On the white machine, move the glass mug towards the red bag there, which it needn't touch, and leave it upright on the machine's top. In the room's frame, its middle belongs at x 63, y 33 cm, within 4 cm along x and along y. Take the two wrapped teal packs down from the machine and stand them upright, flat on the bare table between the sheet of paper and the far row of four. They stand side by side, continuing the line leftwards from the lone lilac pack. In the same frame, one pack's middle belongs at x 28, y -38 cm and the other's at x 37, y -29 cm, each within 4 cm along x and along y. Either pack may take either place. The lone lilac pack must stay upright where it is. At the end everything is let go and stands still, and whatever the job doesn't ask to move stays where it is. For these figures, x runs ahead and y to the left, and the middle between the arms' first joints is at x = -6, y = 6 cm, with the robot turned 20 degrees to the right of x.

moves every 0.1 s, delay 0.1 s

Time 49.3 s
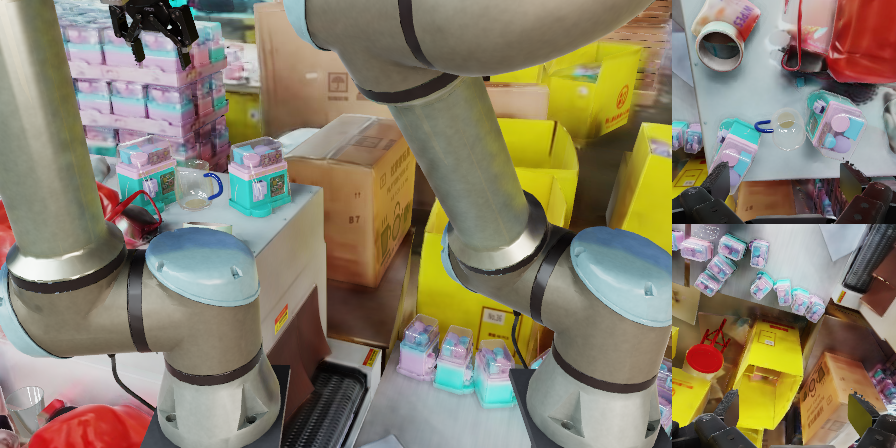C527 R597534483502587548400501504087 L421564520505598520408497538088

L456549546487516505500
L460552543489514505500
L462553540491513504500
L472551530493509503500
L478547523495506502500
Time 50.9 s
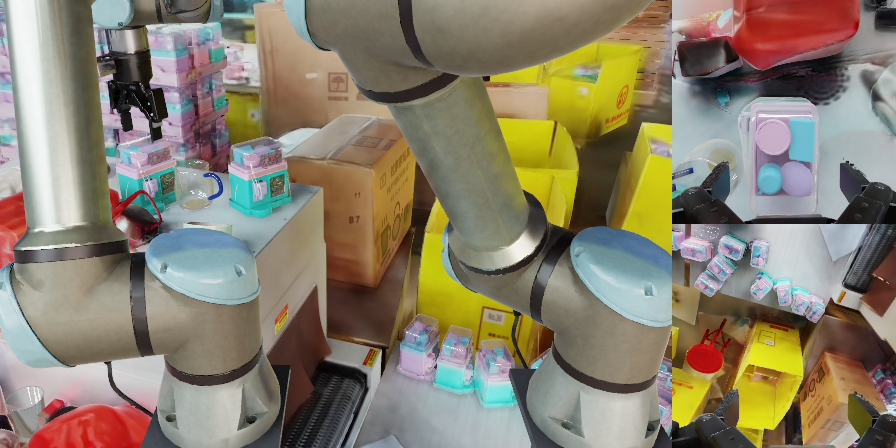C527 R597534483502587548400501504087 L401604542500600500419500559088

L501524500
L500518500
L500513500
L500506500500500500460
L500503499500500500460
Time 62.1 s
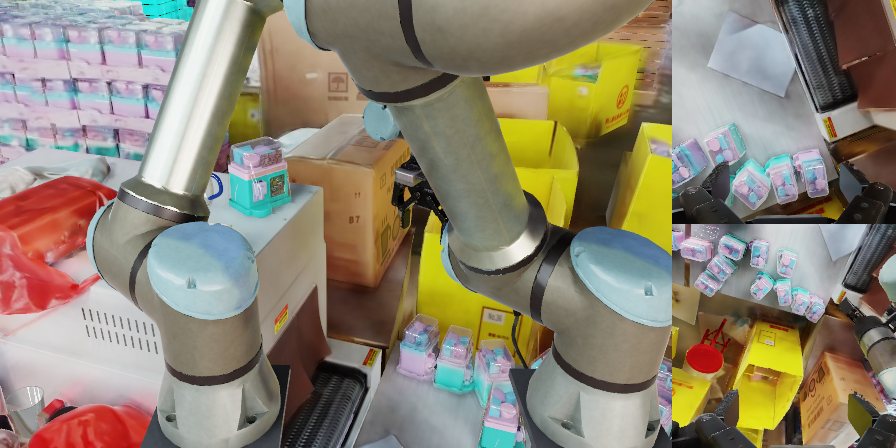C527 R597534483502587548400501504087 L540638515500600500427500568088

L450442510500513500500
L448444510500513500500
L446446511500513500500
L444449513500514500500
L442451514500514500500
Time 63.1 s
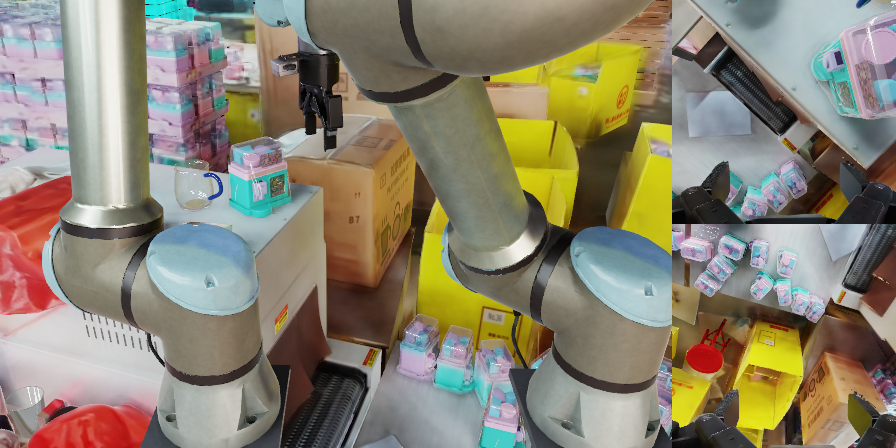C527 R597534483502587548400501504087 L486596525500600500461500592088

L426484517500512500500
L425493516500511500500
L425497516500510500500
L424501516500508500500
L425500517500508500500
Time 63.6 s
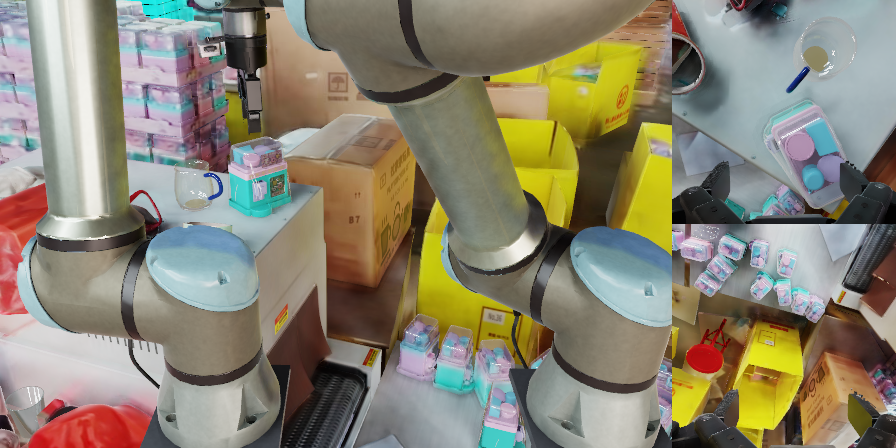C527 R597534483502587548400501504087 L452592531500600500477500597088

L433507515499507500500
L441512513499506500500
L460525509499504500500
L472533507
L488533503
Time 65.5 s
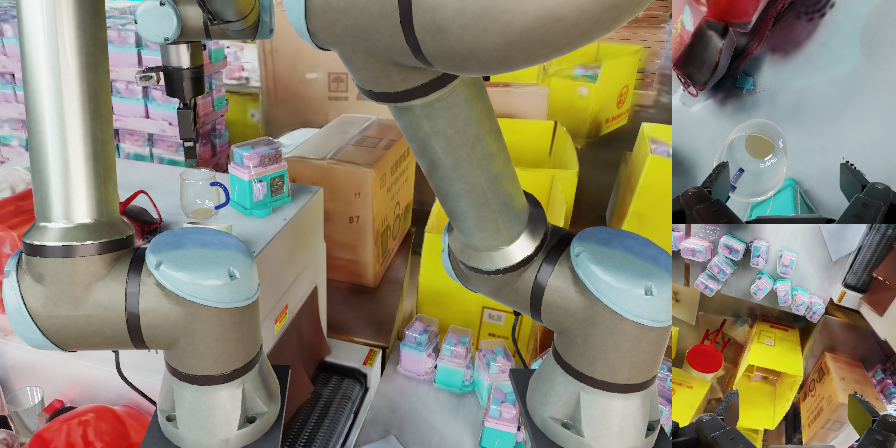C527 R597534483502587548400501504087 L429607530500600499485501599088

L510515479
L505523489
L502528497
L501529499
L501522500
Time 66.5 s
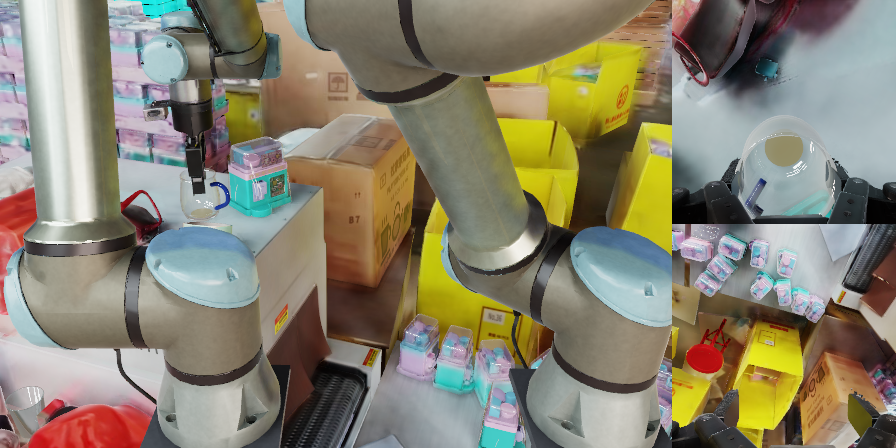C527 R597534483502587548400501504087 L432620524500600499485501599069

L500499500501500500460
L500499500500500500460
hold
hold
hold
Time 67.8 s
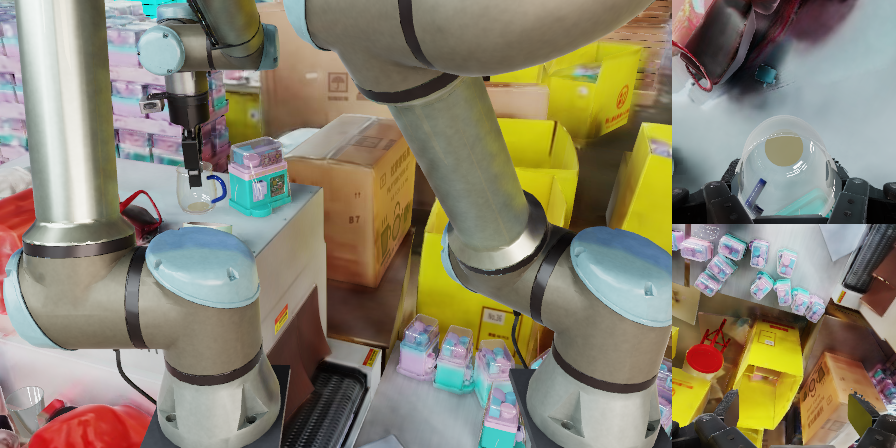C527 R597534483502587548400501504087 L428616525500600500485500599069

L454497511
L453501511
L457501509
L464504508
L468506507
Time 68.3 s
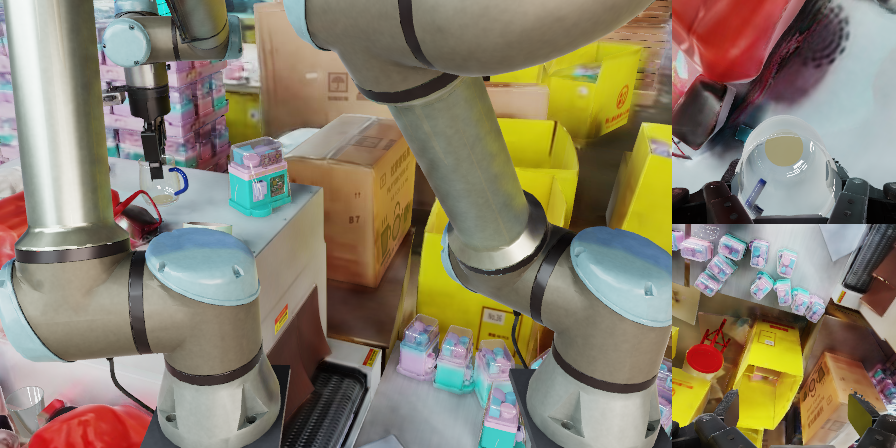C527 R597534483502587548400501504087 L408615529500600500485500599069

L478511505
L485513503
L493513501
L496510501
L499506500
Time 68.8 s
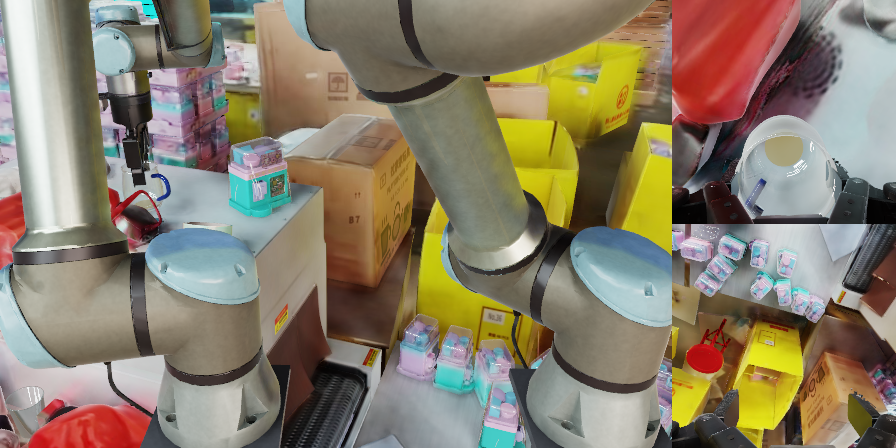C527 R597534483502587548400501504087 L402619531500600500485500599069

L500504499
L500502499
hold
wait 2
L500500499500500500519
L500500499500500500519
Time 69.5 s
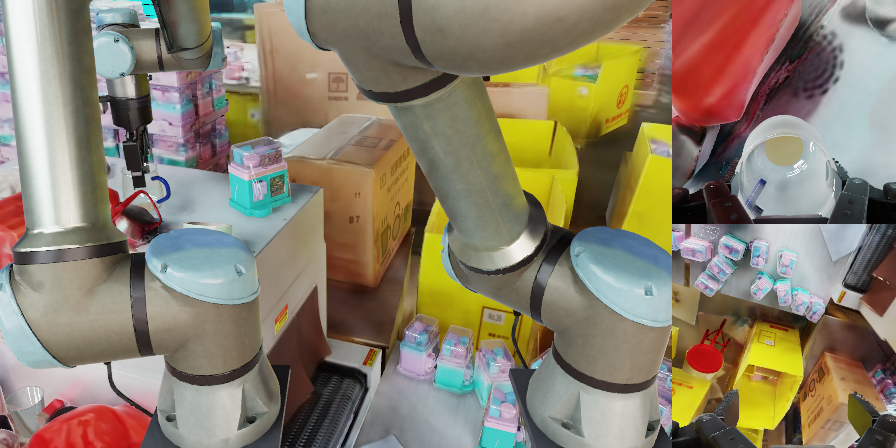C527 R597534483502587548400501504087 L402620531500600500485500599069

L500500499500500500519
L500499500500500500512
hold
hold
L500489500
L500479500
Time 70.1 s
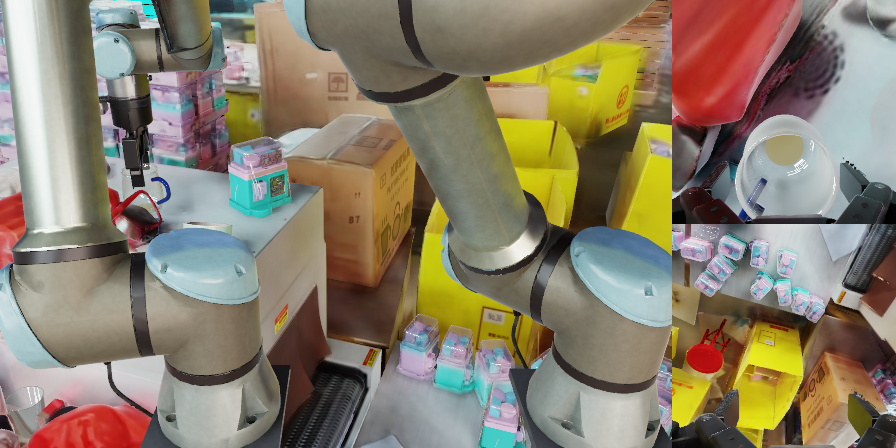C527 R597534483502587548400501504087 L402620530500600499485501599088

L500460501
L500449501
L504445501501497500500
L509450501501494500500
L525464504500491500500
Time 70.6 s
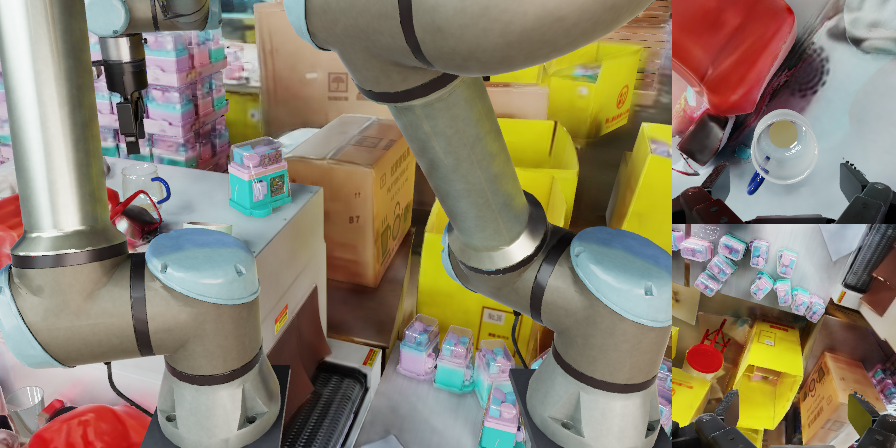C527 R597534483502587548400501504087 L403599531500600500482500598088

L538474507500490500500
L556490509500485500500
L564498509500481500500
L572505509500478500500
L572504510500479500500
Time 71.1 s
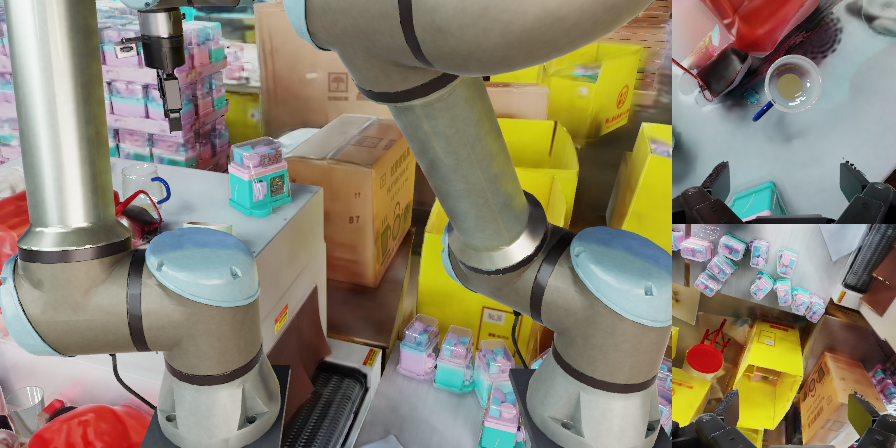C527 R597534483502587548400501504087 L426593535500600500458500591088

L570504510500480500500
L566504510500482499500
L556504508500487499500
L548504507500491500500
L534503504499495500500
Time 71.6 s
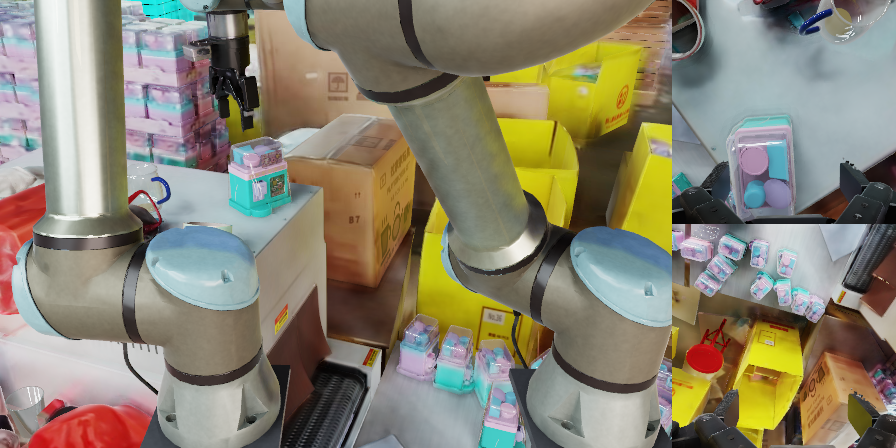C527 R597534483502587548400501504087 L454595540500600500437500578088

L526502504500496500500
L513502502
L507502501
L500502500
hold
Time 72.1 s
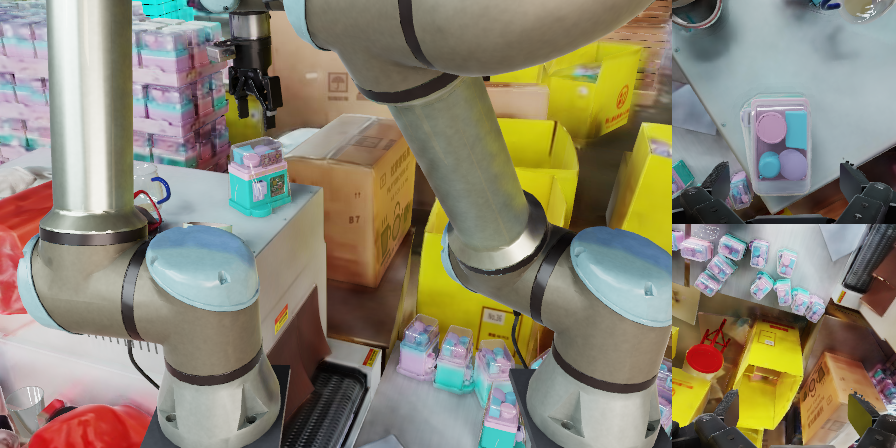C527 R597534483502587548400501504087 L460595541500600500434500575088

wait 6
L500509498
L499518497500498500500
L499528497
L499530498
L500529499
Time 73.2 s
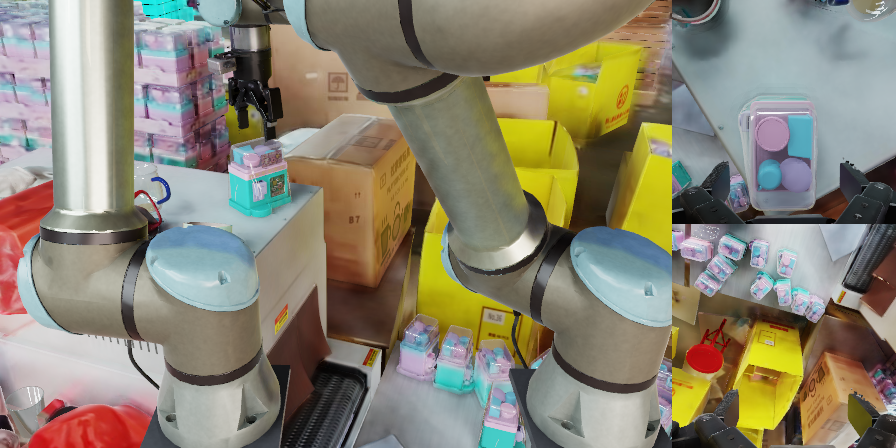C527 R597534483502587548400501504087 L460603541500600500433500574088

L500525499
L500519500
L500514499
L500507499500499500460
L500503499499499500460
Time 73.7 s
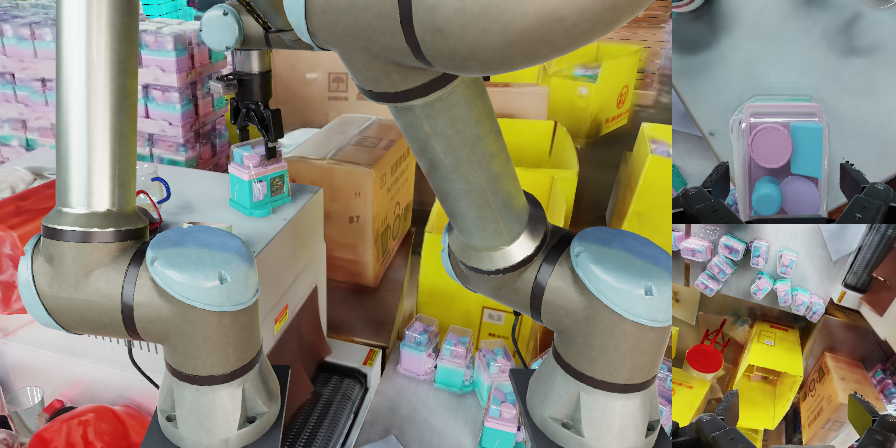C527 R597534483502587548400501504087 L460611540500600500433500574086

L500501500500500500460
L500501500500500500460
L500500500500500500460
L500500499500500500460
L500500499500500500460
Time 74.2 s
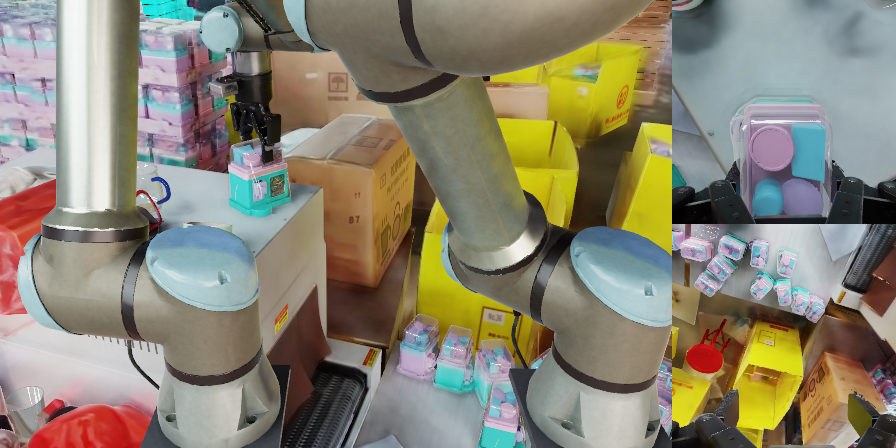C527 R597534483502587548400501504087 L460611540500600500433500574064

hold
hold
hold
L500489499
L500478499
L503460500
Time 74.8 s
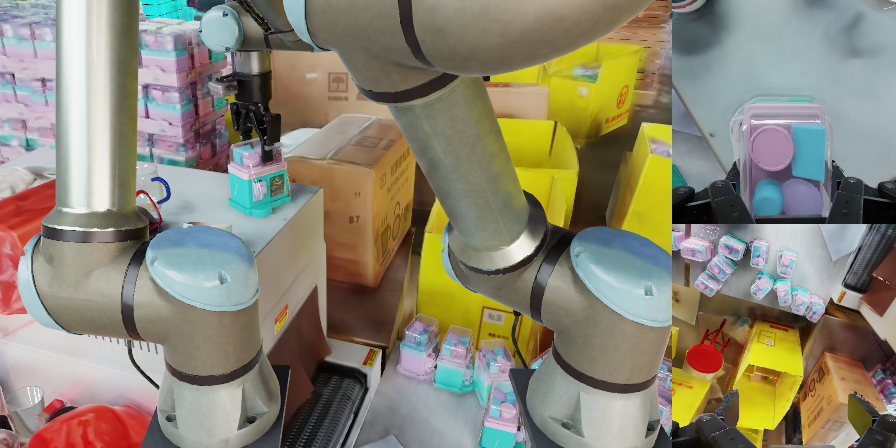C527 R597534483502587548400501504087 L460608540500600500433500574064

L505450500
L521452496
L534462493
L557480487500498500490
L568491485500496500490
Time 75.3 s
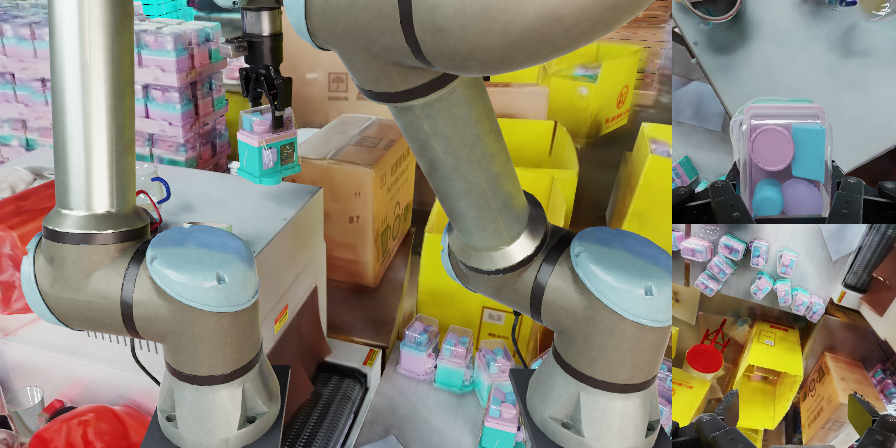C527 R597534483502587548400501504087 L471591538500600500432500573064

L577506481500494500490
L575514482500494500490
L573526482500493500490
L570533484500493500490
L565544484500492500490
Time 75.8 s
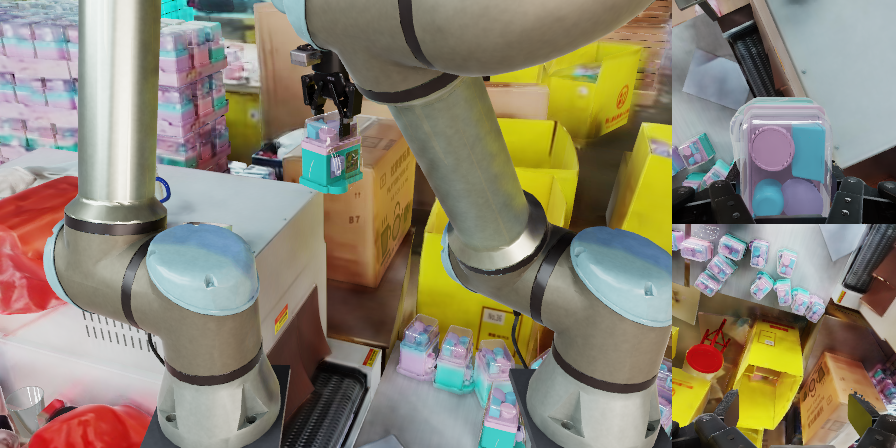C527 R597534483502587548400501504087 L505598531500600500425500566064

L561549485500491500490
L556556486500490500490
L553559487500490500490
L548564488500491500490
L545566489500491500490
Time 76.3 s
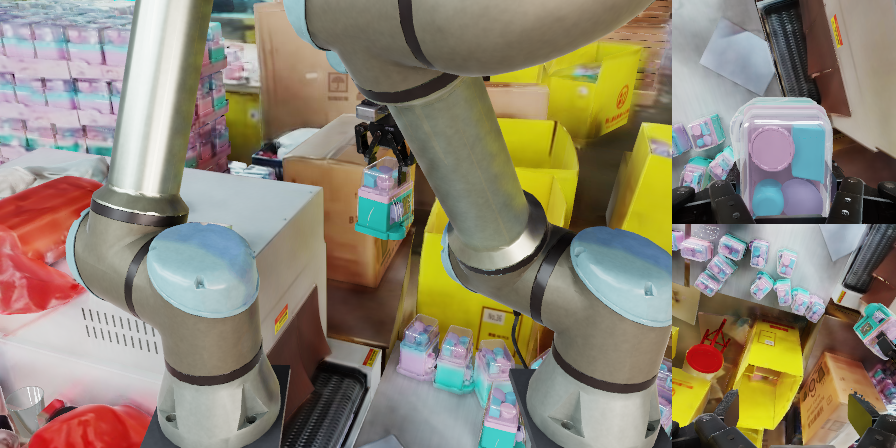C527 R597534483502587548400501504087 L530623526501600500416500554064

L540569490500491500490
L538570490500491500490
L535572490500491500490
L535572491499491500490
L533573492499492501490
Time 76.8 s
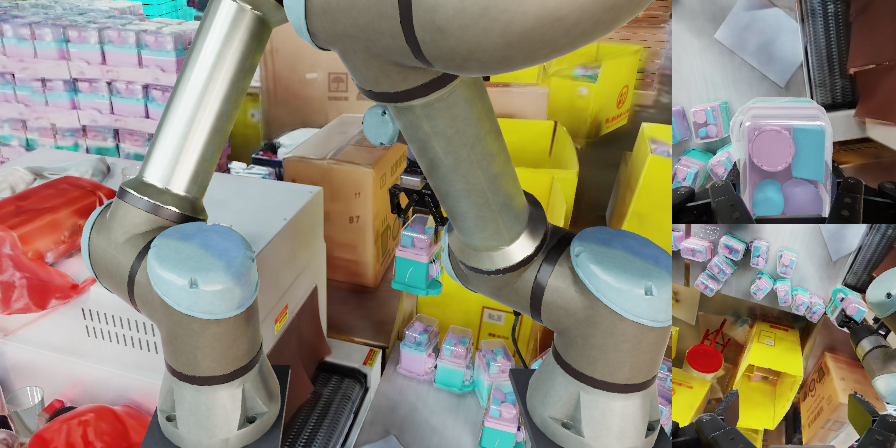C527 R597534483502587548400501504087 L547655522500600500409500542064

L534573493500493500490
L531574492500494500490
L529574493500494500490
L526575494500496500490
L524576495500497500490
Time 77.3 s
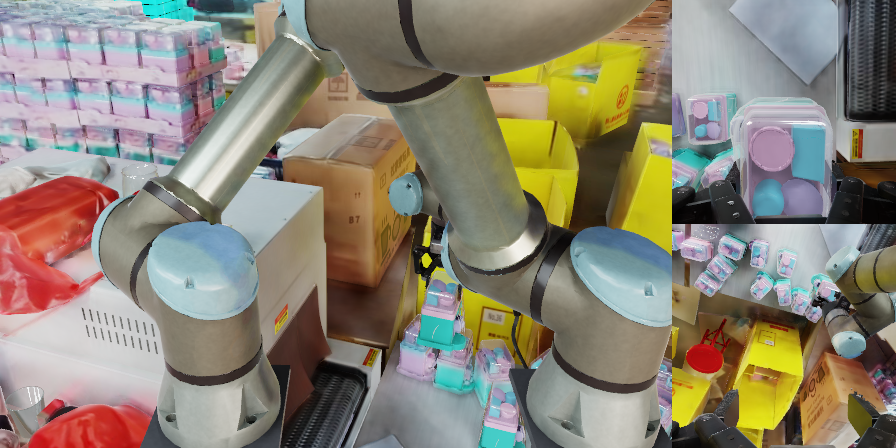C527 R597534483502587548400501504087 L561688519500600500405500533064

L518578496
L515579497
L508577497
L505573498
L501563499
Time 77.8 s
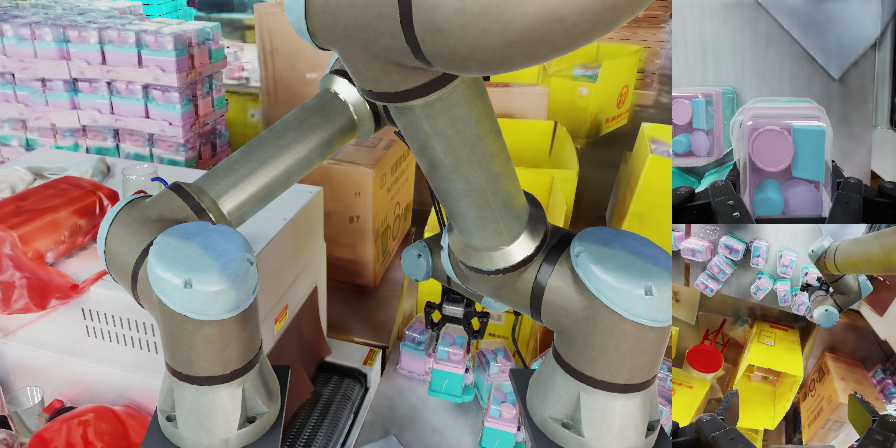C527 R597534483502587548400501504087 L566723518500600500405500532064

L501556500
L501544500
L501537500
L501524500
L500517500
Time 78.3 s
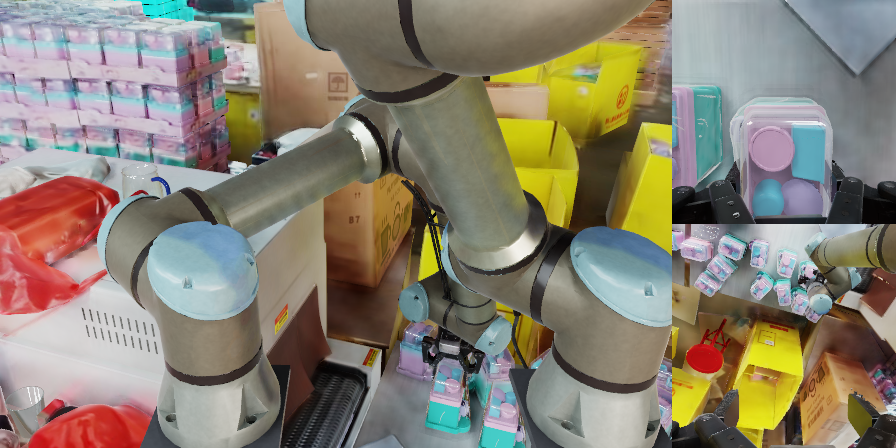C527 R597534483502587548400501504087 L567743518500600500405500532064

L501508500
L501504500
hold
hold
hold
L500500499500500500524
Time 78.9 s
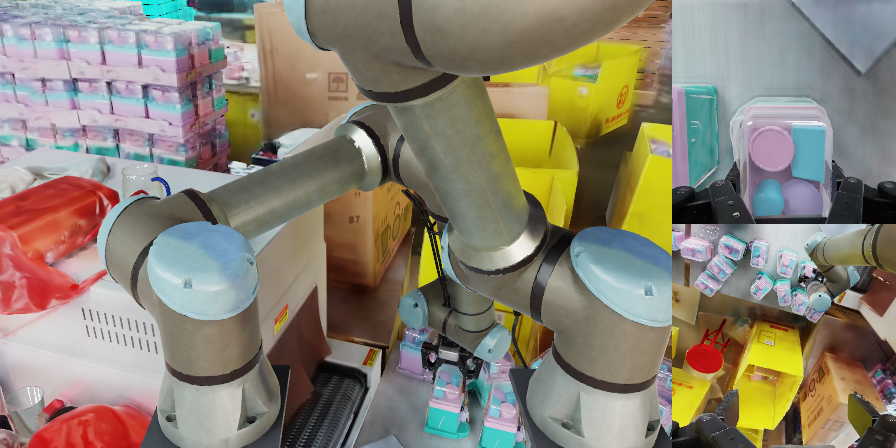C527 R597534483502587548400501504087 L567745518500600500405500532064

L500500500500500500524
L500500500500500500524
L500500500500500500517
L500489499
L500477499
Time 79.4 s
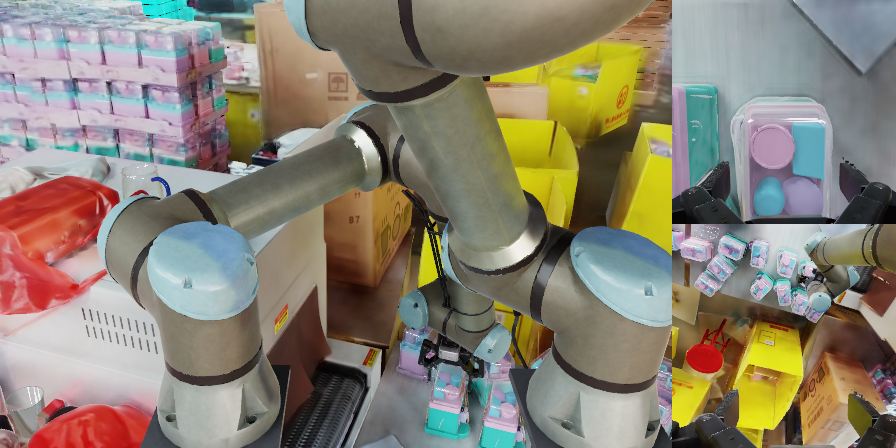C527 R597534483502587548400501504087 L567744518500600500405500532088

L501455500
L501443501
L501440501
L501446501
L500460501
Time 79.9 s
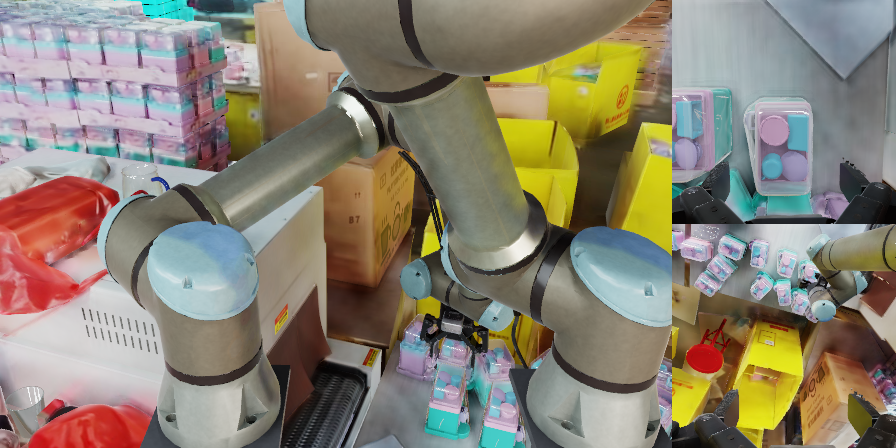C527 R597534483502587548400501504087 L567722518500600500405500532088

L500470501
L500486500
L500493501
hold
hold
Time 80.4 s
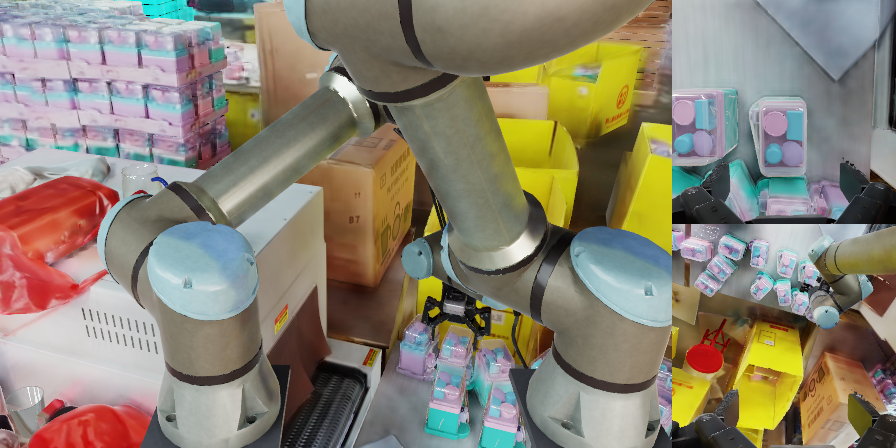C527 R597534483502587548400501504087 L567715518500600500405500532088

hold
hold
hold
hold
hold
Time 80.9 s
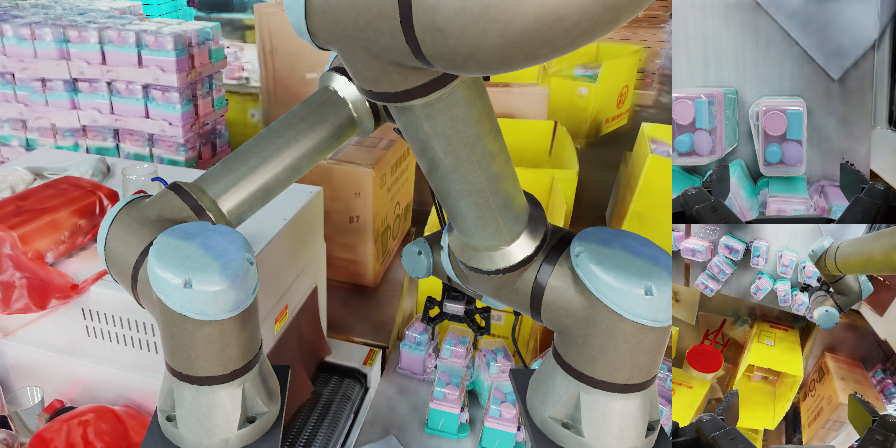C527 R597534483502587548400501504087 L567715518500600500405500532088

hold
hold
hold
hold
hold
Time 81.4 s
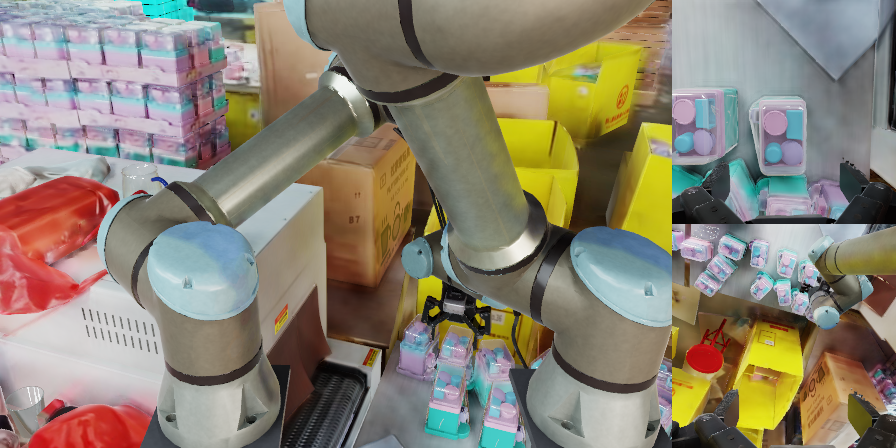C527 R597534483502587548400501504087 L567715518500600500405500532088

done
